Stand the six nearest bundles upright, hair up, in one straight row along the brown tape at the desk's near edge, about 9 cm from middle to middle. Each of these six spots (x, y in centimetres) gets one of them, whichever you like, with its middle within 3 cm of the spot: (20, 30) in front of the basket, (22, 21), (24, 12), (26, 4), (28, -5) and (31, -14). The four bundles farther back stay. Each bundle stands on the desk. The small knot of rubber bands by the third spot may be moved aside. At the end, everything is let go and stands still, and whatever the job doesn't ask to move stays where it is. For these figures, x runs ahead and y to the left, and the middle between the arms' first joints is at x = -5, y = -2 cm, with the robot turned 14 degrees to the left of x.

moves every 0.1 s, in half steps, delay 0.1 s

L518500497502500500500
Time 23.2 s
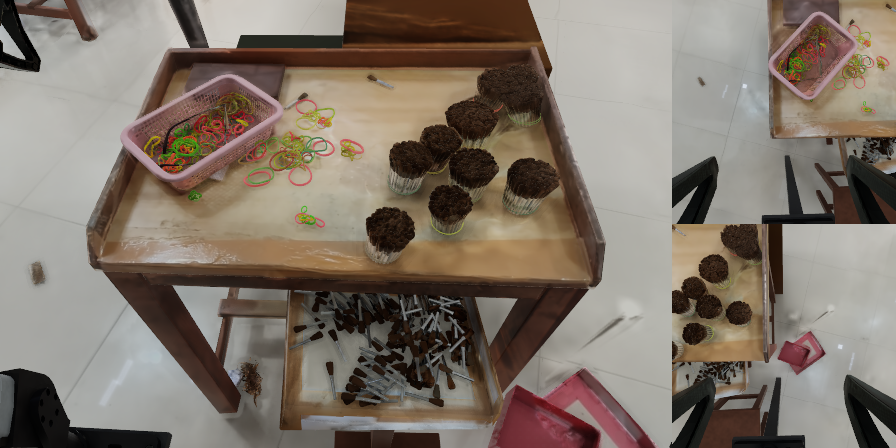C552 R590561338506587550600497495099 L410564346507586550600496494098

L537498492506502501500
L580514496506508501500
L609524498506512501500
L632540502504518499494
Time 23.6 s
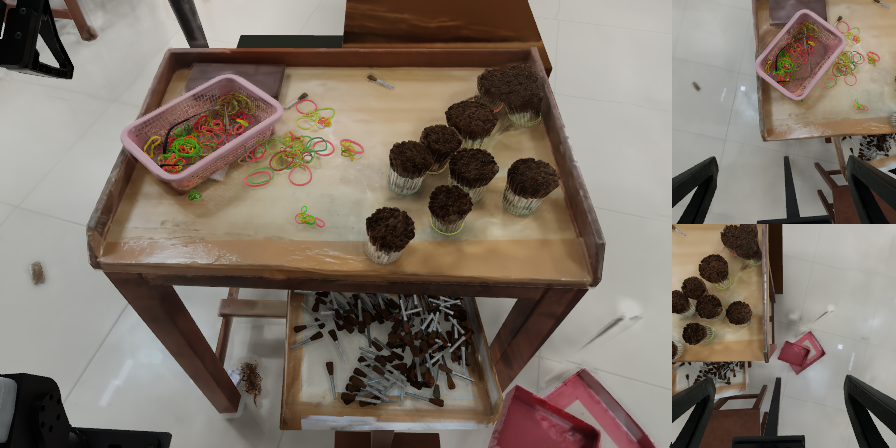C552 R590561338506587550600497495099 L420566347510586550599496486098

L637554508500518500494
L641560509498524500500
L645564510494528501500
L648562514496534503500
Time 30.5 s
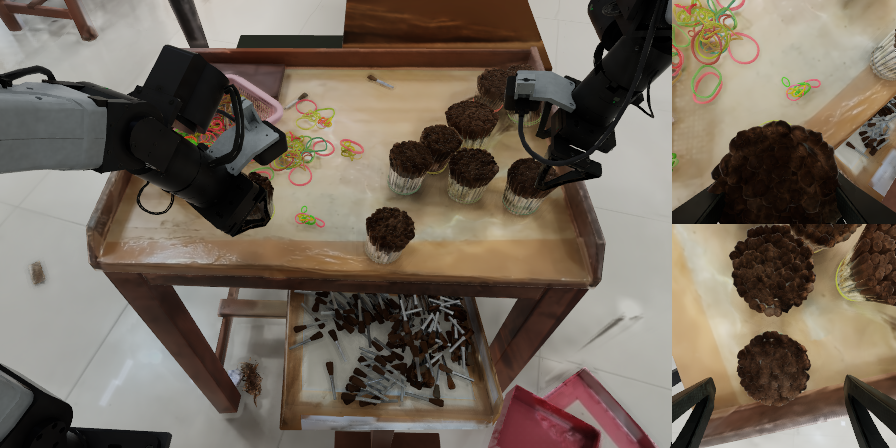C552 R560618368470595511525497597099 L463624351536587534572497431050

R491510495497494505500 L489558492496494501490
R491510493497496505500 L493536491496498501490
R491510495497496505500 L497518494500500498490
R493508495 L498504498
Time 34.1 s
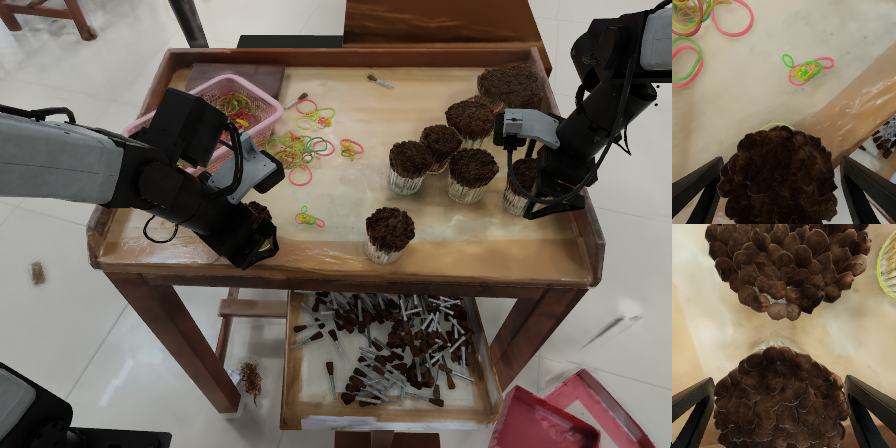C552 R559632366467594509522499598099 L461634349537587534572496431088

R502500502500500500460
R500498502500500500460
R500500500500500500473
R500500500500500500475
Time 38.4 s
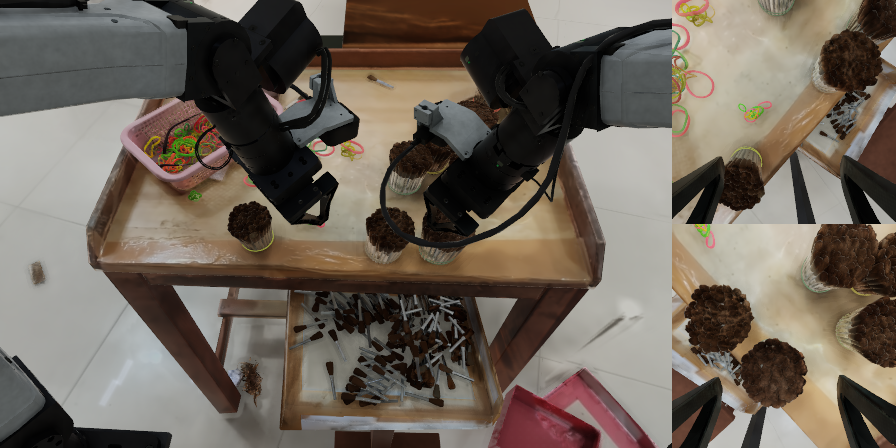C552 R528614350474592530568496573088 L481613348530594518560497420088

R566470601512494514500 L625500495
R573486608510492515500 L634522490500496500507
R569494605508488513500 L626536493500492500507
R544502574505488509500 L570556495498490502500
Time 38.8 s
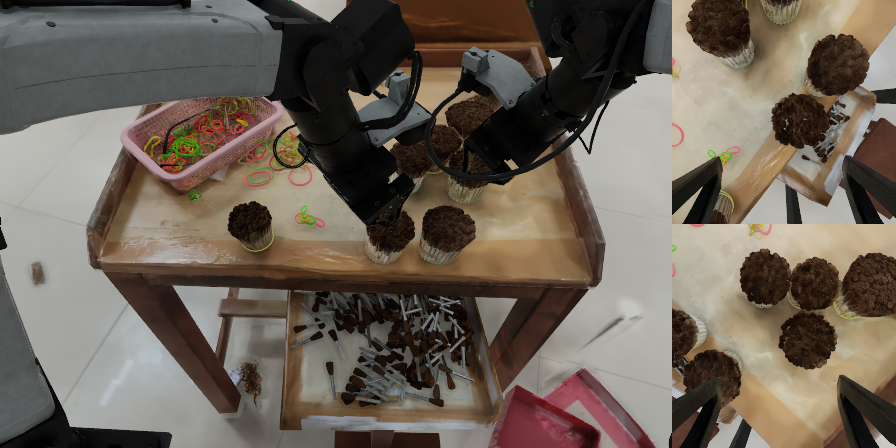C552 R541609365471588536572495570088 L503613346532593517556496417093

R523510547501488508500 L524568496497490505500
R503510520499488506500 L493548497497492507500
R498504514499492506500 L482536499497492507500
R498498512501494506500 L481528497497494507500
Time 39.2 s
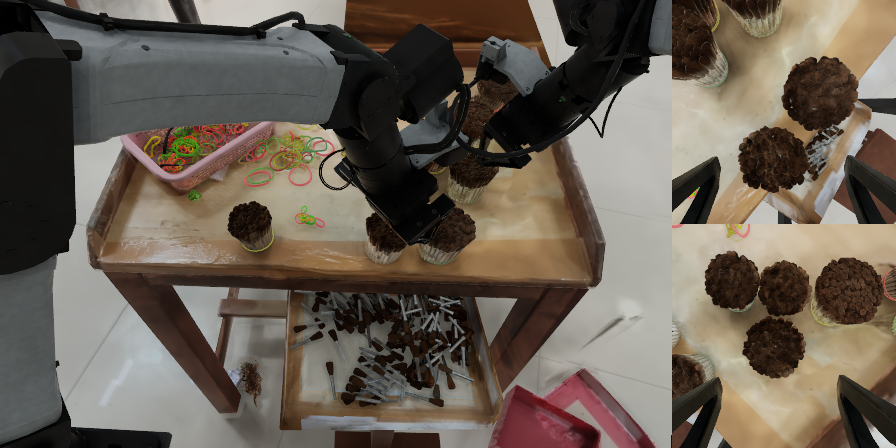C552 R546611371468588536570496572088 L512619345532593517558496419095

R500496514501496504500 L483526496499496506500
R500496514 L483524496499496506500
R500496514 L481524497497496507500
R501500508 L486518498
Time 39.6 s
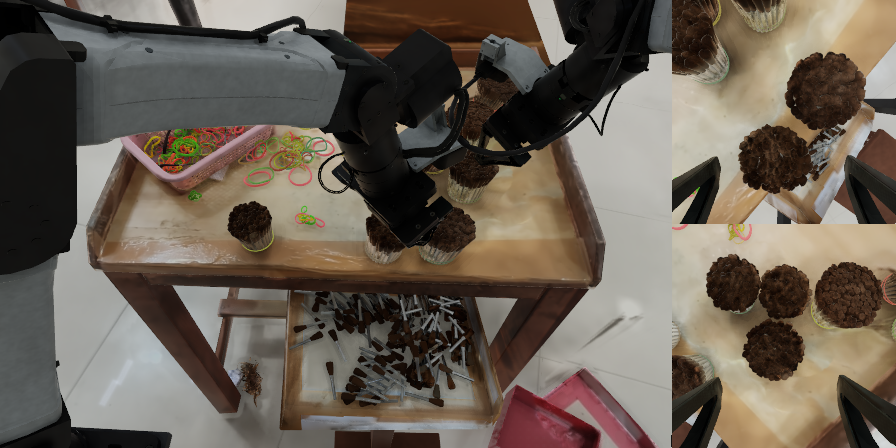C552 R545610372467587536569496573088 L510621345530594518559496419095

L494510499
L496508501
L496504501
L496502501
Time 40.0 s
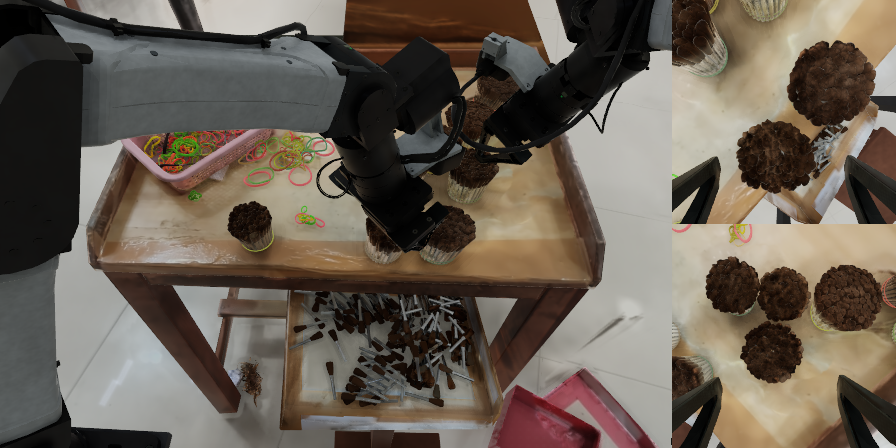C552 R545610372466587535568497573088 L510622344529594517560496420095

hold
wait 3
L489526506
L477554508502502500500
L482566503
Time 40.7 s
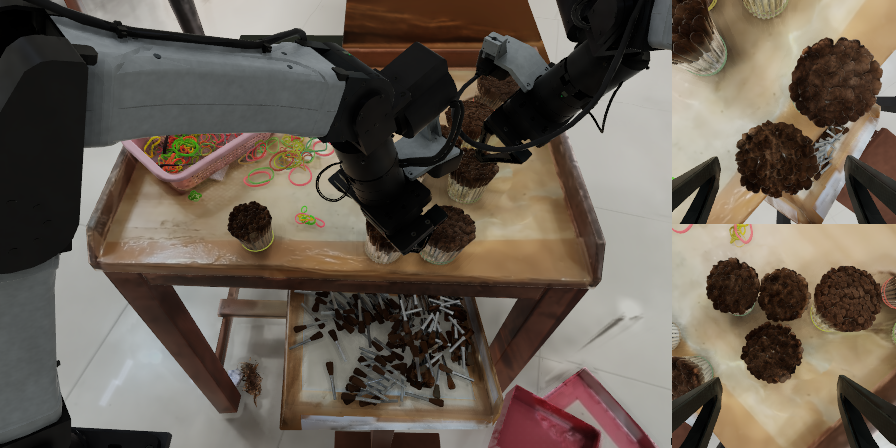C552 R545610372466587535568497573088 L509625345529594518560496420095

L495562495498502502500
L507536495
L505518493
L507502495
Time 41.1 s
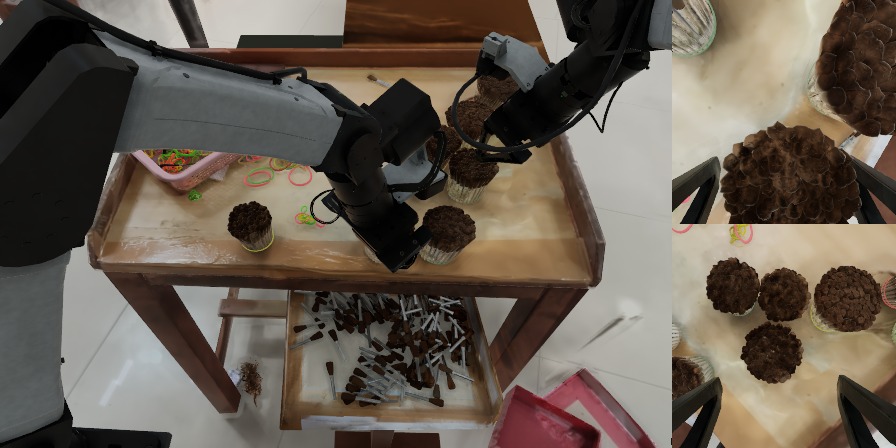C552 R545610372466587535568497573088 L507635345528594517561497421095

L510496497
L510496497
L510496497
L508496499
L506496499
L504496499
L504496499
L504498499
L504498499
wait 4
L500498502500502498460
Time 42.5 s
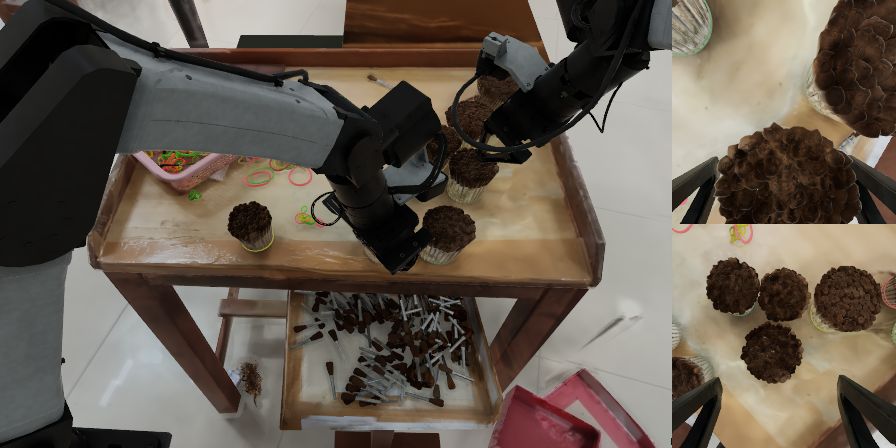C552 R545610372466587535568497573088 L507635345528594517561497421095

L500498502500500498460
L500498502500500500460
L498498500500500500476
L498498500500500500479
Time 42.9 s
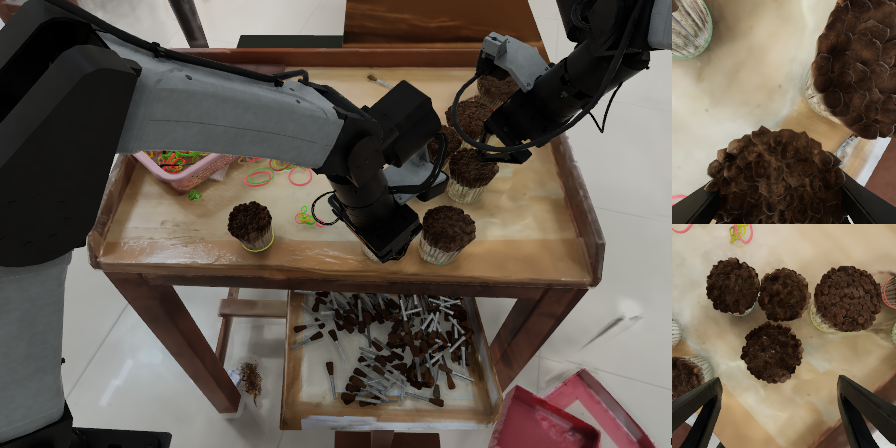C552 R545610372466587535568497573088 L507635345529594518560497420056

L498498500500500500479
L498498500500500500479
R488504502 L502464502501502496490
R474510504 L506430501503504493490
R461530508 L476412500503522493490
R451544513 L450396506504538489490
R464550505498500500508 L409404516506560485490
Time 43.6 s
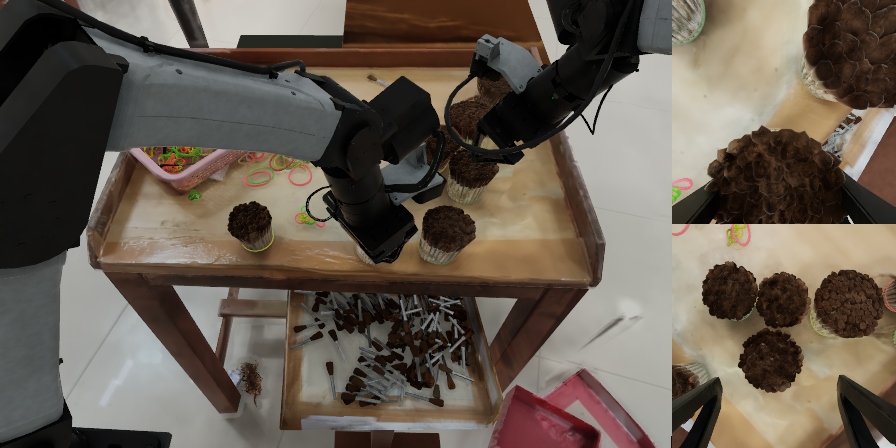C552 R543612375466587537568496573088 L504631343526596513556496417056

R485552494494500501508 L375436517508576487490
R498540486494502499500 L393502504505574493490
R496526484 L430544492501568496490
R494518487 L474558486499552496490
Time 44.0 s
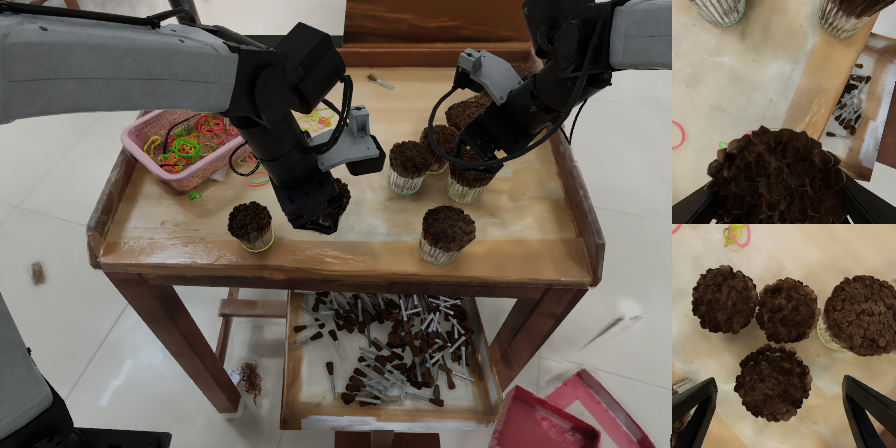C552 R540617376466587536568496573096 L486624349532594507531496405056

R496514488 L495558483497538494490
R496514488 L496548486496520499490
R494514489 L490538487494510501490
R497512490 L493520493
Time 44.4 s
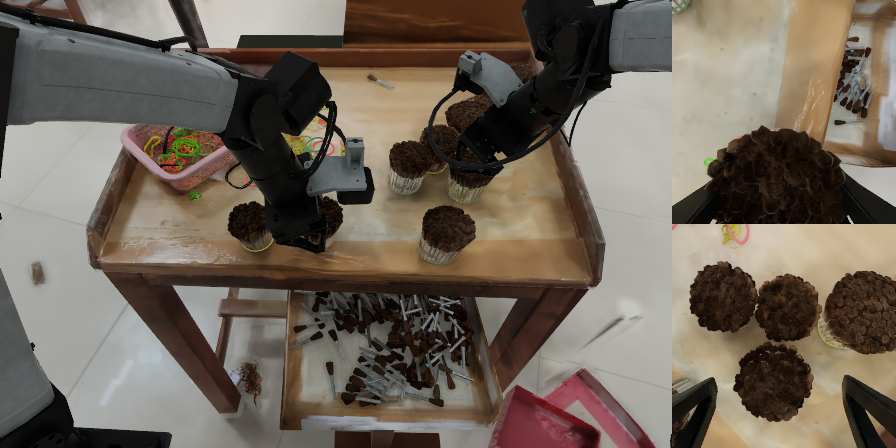C552 R540618375466587536569497573096 L485632348534594502513497401056

R495506493 L495512495
R495502495 L493510493
R495500497 L493510495
L495508495
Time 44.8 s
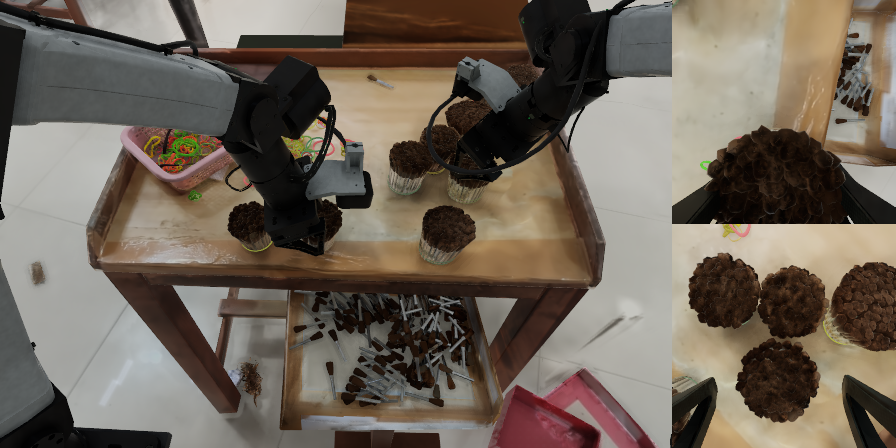C552 R540619374466587535569497573096 L484633347534594501512497401056

L499506496
L501502496
hold
hold
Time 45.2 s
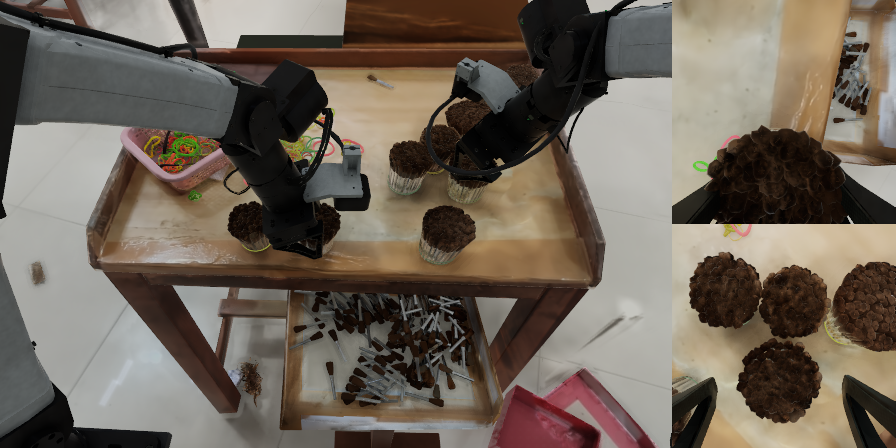C552 R540620374466587535569497573096 L484634347534594500512496401056

hold
hold
R500524498 L500500500500500500535
R501552494 L500500500500500500535
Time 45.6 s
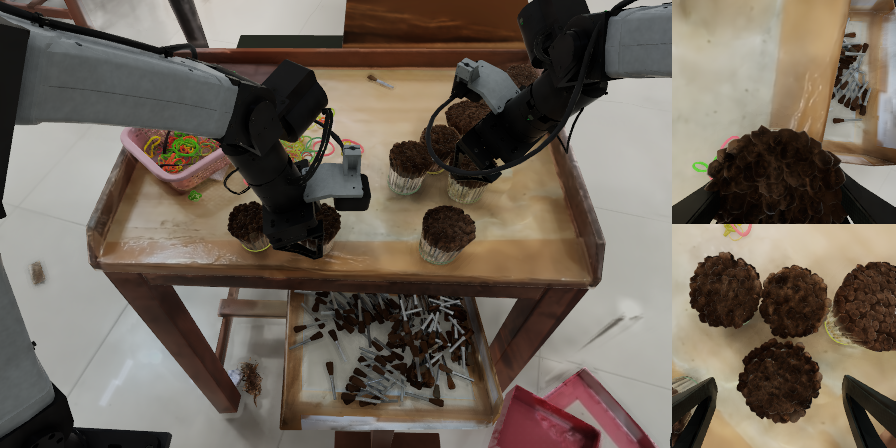C552 R540620375466587536569497573096 L484634347535594500512495401061

R501568492 L500500500500500500523
R501572494
R501554496494500499500
R501532494494500499500
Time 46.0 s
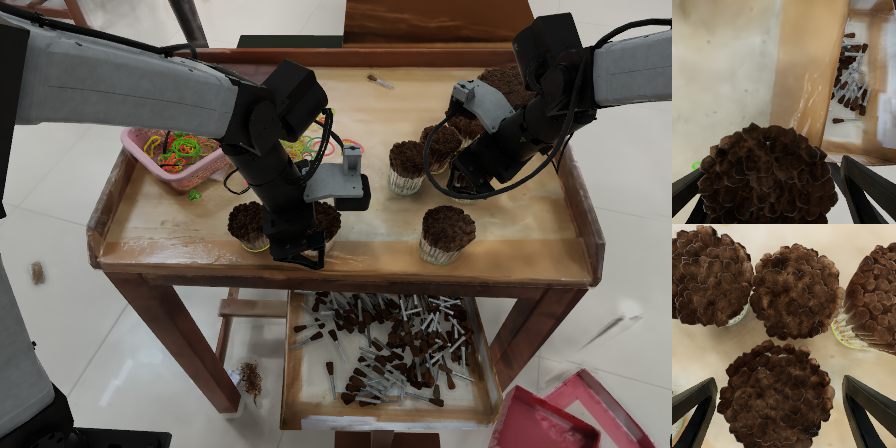C552 R540628375466586537569496573096 L484634347535594500512495401089

R502514498
R500510500
R500510500
R500510500
R500508500
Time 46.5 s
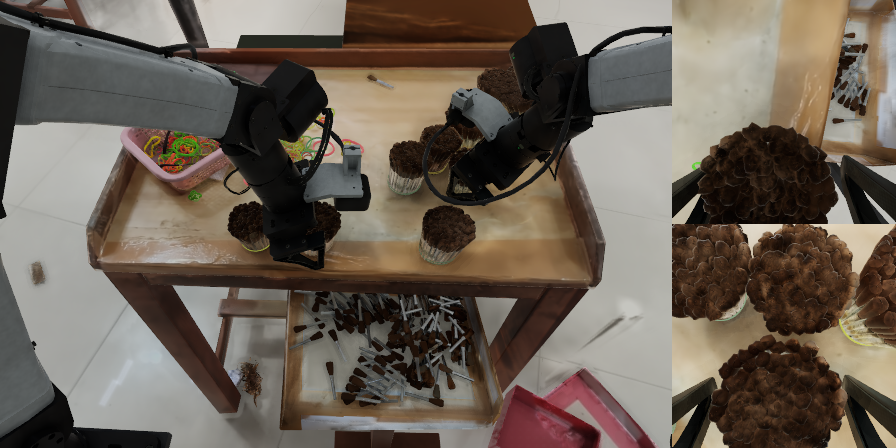C552 R540630374466587536569497573096 L484634347535594500512495401089

R500506502
hold
hold
R498496502
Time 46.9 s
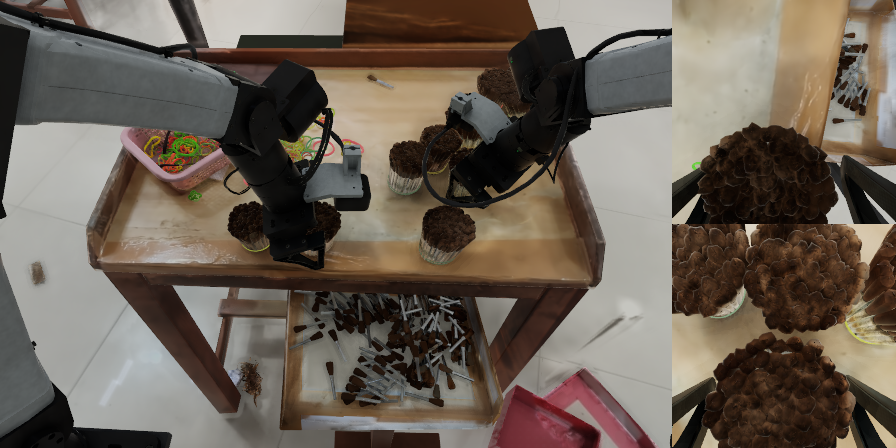C552 R540631374466587535568497573096 L484634347535594500512495401089

R499496504
R501496504
R501496504
R501496504
R499496504
R499496504
R501496504502500502460
R500496502502500502460
R500496502500500500460
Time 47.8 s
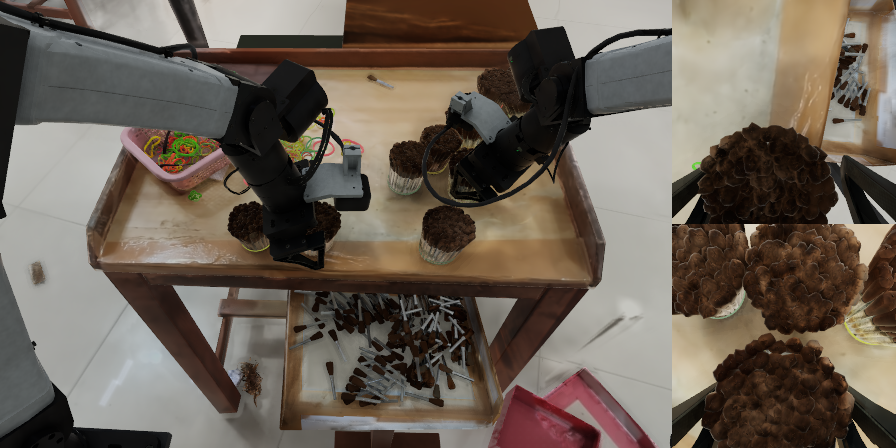C552 R540631374466587535568497573067 L484634347535594500512495401089

R500498500500498500475
R500498500500500500476
R500498500500500500476
R500498500500500500476
R499468504504500501490 L505466507506498497500
R497438509507500503490 L512430514509496495500
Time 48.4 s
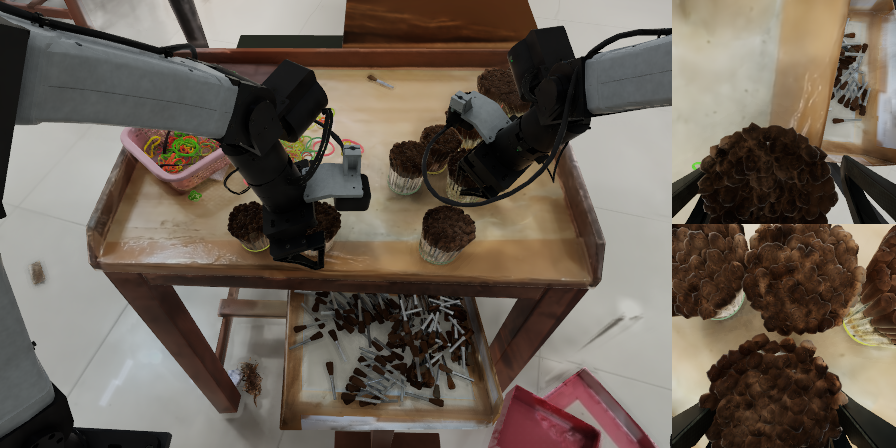C552 R540631374466587535568497573059 L484634347535594500512495401089

R506420485509508503490 L519398519511486490500
R514406461510514502490 L531366530518476483500
R530416419510530502490 L563372557521462477507
R545446382506540501490 L584394574518452475507
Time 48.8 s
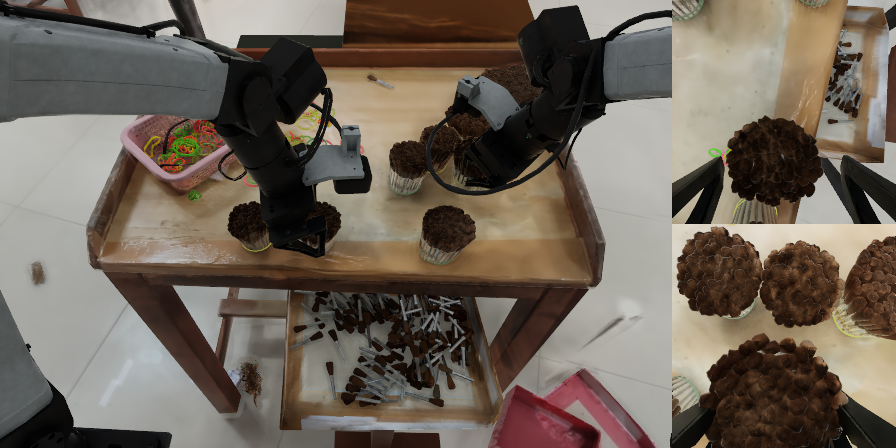C552 R541622370467586538571497570059 L485625348536593503518496402091

R551490373500546500490 L609430591516440473500
R549510383500544500490 L622460599512430470500
R535538422500538500490 L623484601506426473500
R523556452500530500490 L619488601504424473500
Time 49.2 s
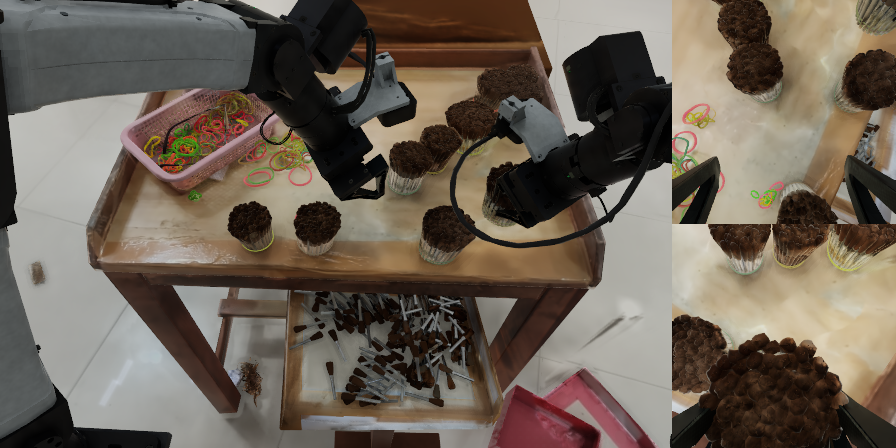C552 R548619352474585545583497555059 L503615363547585523543501410095

R514562474496520499490 L605492595506434475500
R513560476493514497490 L592498585507444479500
R509550482491510495490 L547524554502462490500
R507544481491506495490 L512544528499476496500
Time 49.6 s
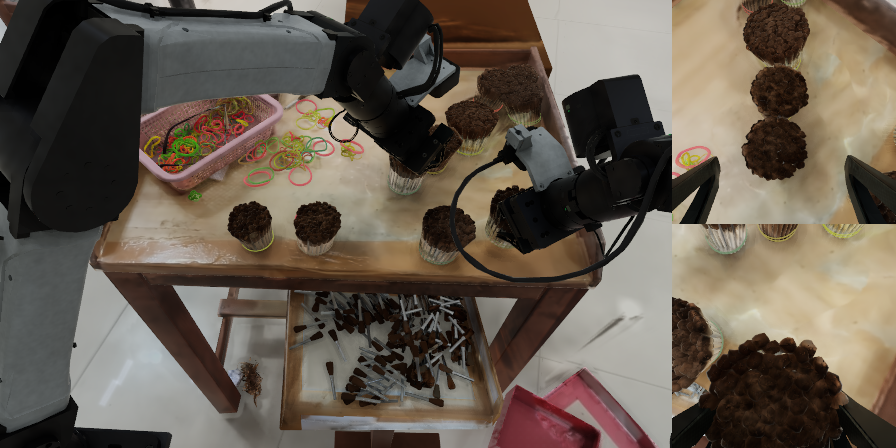C552 R550626349477585548588497547059 L519618376547580538566497425095

R507530483493504497490 L498530512500486500500
R506520483 L498518502500492502500
R506516485 L500512500500494502500
R506516485 L500510498
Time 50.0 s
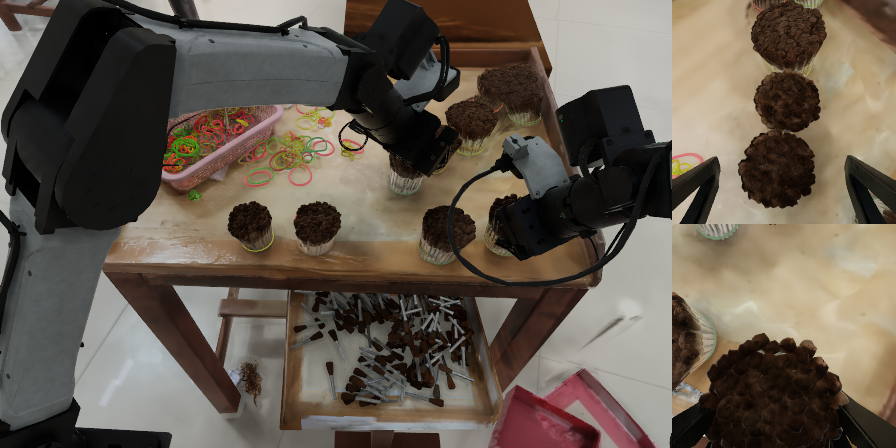C552 R550629349478586546589498546059 L520622378546579541570496429095

R506516485 L500510498
R506516485 L500510498
R504512489 L500508500
R503506493 L500506500
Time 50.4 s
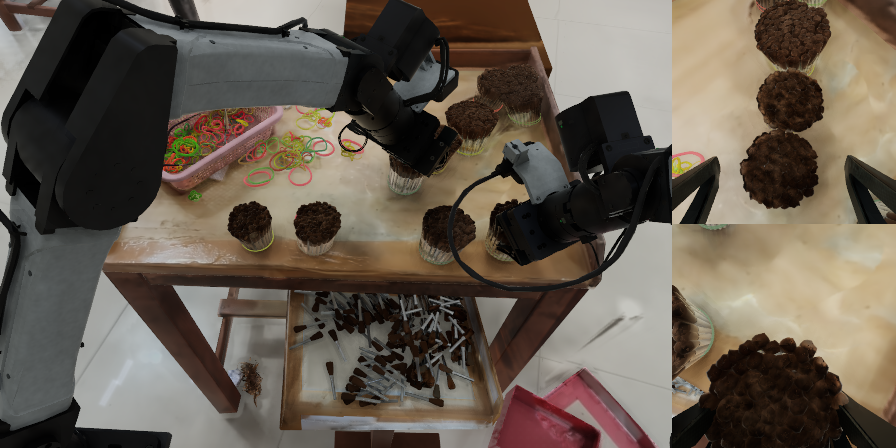C552 R551630347479587545589498546059 L520622379545579542572496430095

L500504500
hold
hold
hold
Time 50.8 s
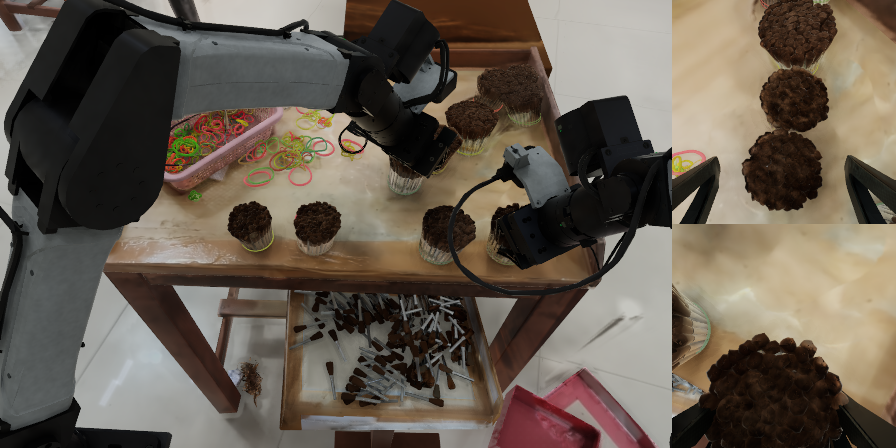C552 R551631347480587545589498545059 L519623379544579542572496431095

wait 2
R498498502500500500532 L497528492
R498498502500500500532 L492556489
R500498502500500500522 L490570489
L495566497
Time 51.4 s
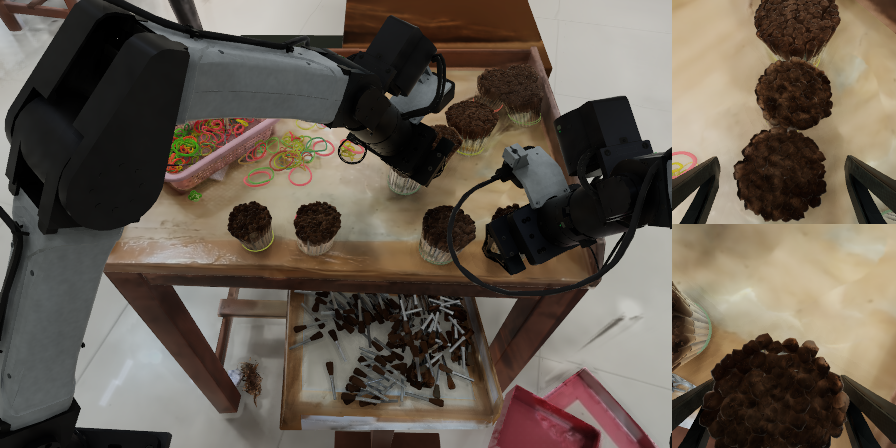C552 R551631347480587545589498545090 L519628378545578543572496431095

L500540500
L500516500
hold
L500492502
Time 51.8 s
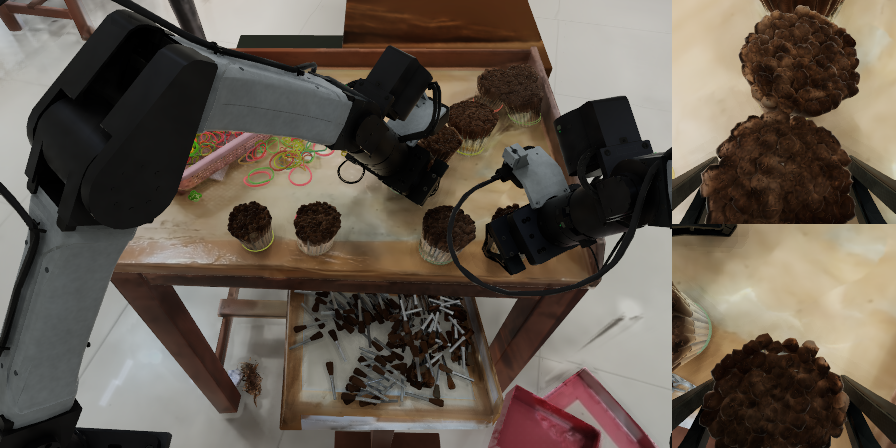C552 R551631347480587545589498545090 L519636378544580542572496431095

L502492502
L500492502
L500492502
L500492502
L500492502
L500494502
L500494502
L500494502
L500494502
L500494502
L502494500
L502494500500500500460
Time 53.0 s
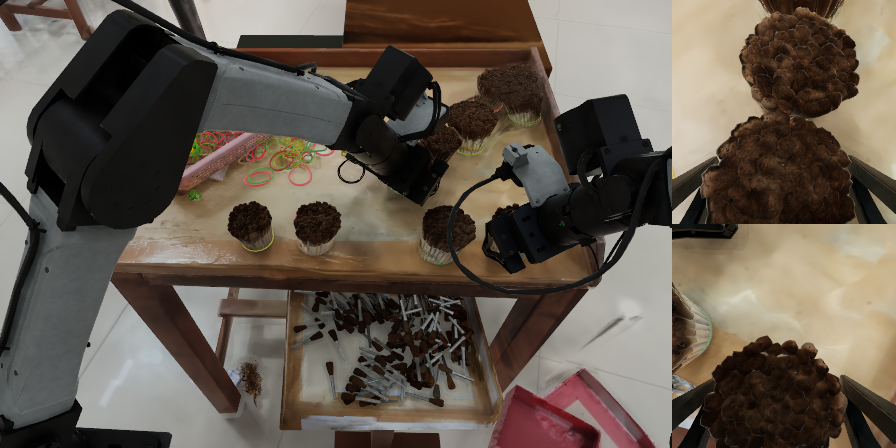C552 R551631347480587545589498545090 L519636378544580542572496431095

L500494502500500500460
L500494502500500500460
L502494502500500500476
L502494500500500500479
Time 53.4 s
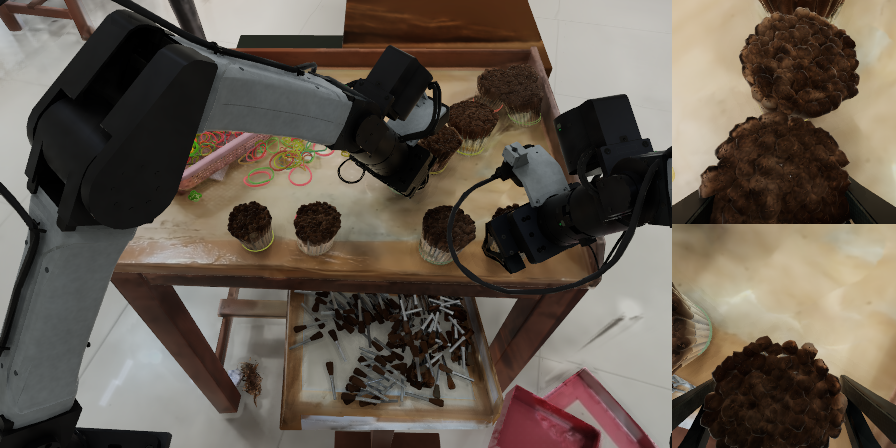C552 R551631347480587545589498545090 L519636378544580542572496431056

L502494502500500500479
L500494502500500500479
R498466510506502501500 L501458506504500497490
R495432521510502502500 L504422512507500493490
R494400525512516502500 L480396503507500493490
